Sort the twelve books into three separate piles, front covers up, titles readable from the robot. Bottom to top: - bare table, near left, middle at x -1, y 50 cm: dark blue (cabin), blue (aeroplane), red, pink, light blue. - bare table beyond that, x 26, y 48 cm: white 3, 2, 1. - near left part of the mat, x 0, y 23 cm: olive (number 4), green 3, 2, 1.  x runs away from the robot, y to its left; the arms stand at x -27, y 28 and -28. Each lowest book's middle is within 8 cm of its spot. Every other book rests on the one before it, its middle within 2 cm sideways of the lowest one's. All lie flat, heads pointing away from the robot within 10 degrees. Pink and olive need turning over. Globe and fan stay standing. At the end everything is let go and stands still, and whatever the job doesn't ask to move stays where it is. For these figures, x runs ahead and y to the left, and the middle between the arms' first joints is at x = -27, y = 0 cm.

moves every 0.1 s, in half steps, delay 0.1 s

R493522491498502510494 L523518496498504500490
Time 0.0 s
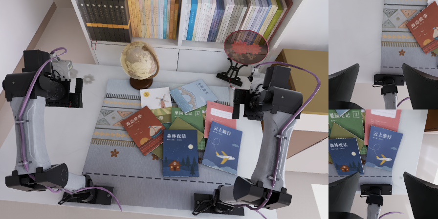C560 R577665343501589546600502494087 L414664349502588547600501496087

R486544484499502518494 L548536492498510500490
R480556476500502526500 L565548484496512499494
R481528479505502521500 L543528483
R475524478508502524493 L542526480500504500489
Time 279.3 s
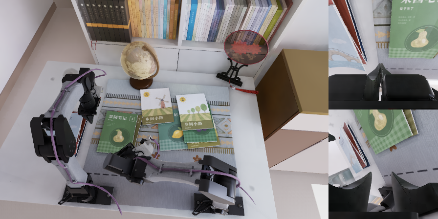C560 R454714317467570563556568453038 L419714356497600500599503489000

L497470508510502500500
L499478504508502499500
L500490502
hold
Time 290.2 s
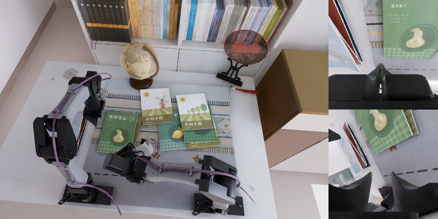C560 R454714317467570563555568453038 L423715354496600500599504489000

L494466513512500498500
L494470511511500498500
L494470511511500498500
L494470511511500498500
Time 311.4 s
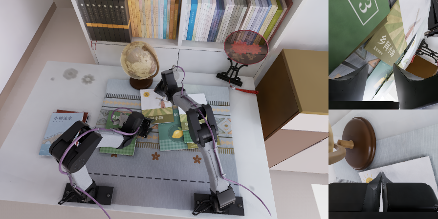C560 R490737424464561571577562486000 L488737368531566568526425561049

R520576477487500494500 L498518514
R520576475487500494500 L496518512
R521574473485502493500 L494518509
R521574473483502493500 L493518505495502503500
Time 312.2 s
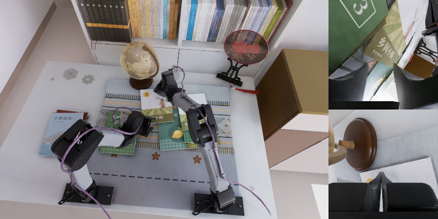C560 R490738424463559572577563488000 L489737369533565569525424560049

R521572473483502491500 L491518503495502505500
R521570473483502491500 L491518503495502505500
R523572473483502491500 L492514501495502505500
R521570473483502491500 L490512498497500508500
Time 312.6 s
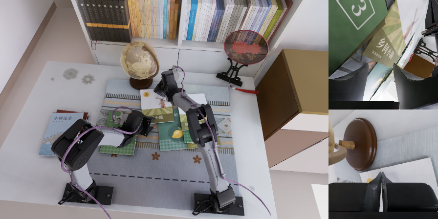C560 R490738424463559572577563488000 L489737370534565568525424560049

R521570471483502491500 L496508510497500506500
R521572469483502491500 L501508520
R521572469483502491500 L507506532
R524572467483502491500 L508506536
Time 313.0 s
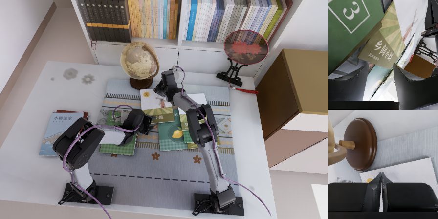C560 R490738424462559572576564488000 L490737373533566568526425561049

R522572465483502491500 L505496529506498499500
R522572465481502491500 L500488524513496496500
R524572463482502489500 L496476524522494491500
R522570463482502489500 L492464523526490488500
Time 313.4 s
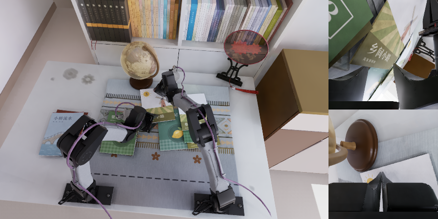C560 R490738425462557573575565488000 L492736374537563569524422558050

R522570463482500489500 L488458524529488484483
R524570463480500489500 L488454524532486481483
R524568463480500489500 L490458527532484481473
R522568463482500489500 L489458533530482479481
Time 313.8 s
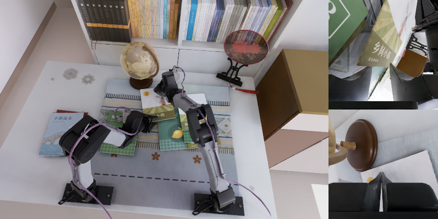C560 R490738425462557573575565488000 L493735373542551575518414548027

R522562465482500487500 L488464535525482482473
R522558465482500487500 L486462536523480483482
R521542469482500489500 L486454538518480487493
R521526473482500489500 L484450536516480488495
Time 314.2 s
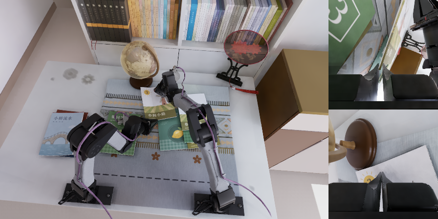C560 R490738425463558573575565488000 L493737373544545578513411544005

R518496477484500489520 L484438534521480485495
R517468481487500490520 L483428532528480480495
R516460486491500490516 L483430530528482480495
R517448493495500491515 L480434521523484483495
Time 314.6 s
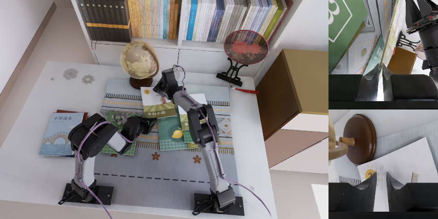C560 R491736422464564567577561483019 L492733374544537582507408537005

R514428498501500494514 L480432513523486485496
R514408502505502495521 L480426509523486485496
R513390506507502497513 L483420505523488485496
R510396512511502498508 L487424508520490487496
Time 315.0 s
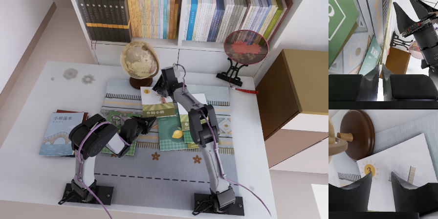C560 R492733419466571562579557479044 L490730374543531585504406533005

R507376519516502501513 L488408500520492489496
R504356523520502503513 L489394490520496489496
R504336527522502504520 L491382482520498491496
R504356525522502504513 L498400489520500491496
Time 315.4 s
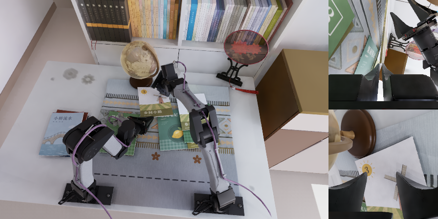C560 R492727418467573559580555477063 L487724372540530587504405531004

R504354525523502506508 L498404486519500493496
R508386515518502503500 L502426488515500494496
R508398515518502503500 L501432492515500492496
R508414513518502503500 L508438499516500490496
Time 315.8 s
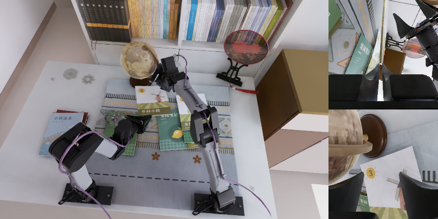C560 R492718420466571562580557479070 L485719371539528588504404529004

R508424511516502503500 L509446497514502490497
R508426511516502503500 L509446497514502490497
R508426511516502503500 L509446497514502490497
R508428511514502502500 L509452497511502492497
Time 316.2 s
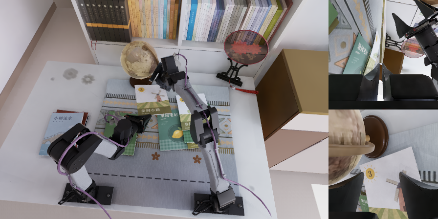C560 R492717420466571562580556480070 L486716371540526588503404527004

R507432509514502502500 L506466499509500493497
R507448507510502504500 L504484499
R505474505
R504500503
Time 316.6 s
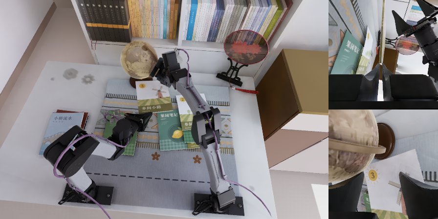C560 R493706422465565568579559483070 L487712370540521589501403522004

R500516500
R498520498
R498520498
R498518498
R498518498
R498518498
R498518498
R498516498
R498516498
R498516498
R498516498
R498516498
R498516498
R498516498
R521504481499498492490 L502488490498510500497
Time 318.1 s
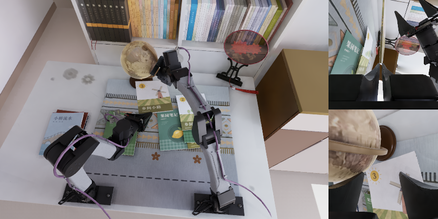C560 R493706422465565568579559483070 L487712370540521589501403522004

R545492463499494484490 L503476480498522500497
R563466450504492478494 L509464471500530498497
R551416472514492486500 L508468479502526498497
R555386475523490485490 L508472477502526500496
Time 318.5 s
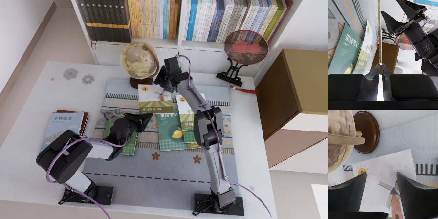C560 R499715415469573561584551481061 L488708367549521585501403523004

R561394463521488481490 L505478470502530502496
R571412449516488476494 L504476464502534502497
R554426466513490482500 L505482470502528502497
R554428464513490482490 L504486466502530502497
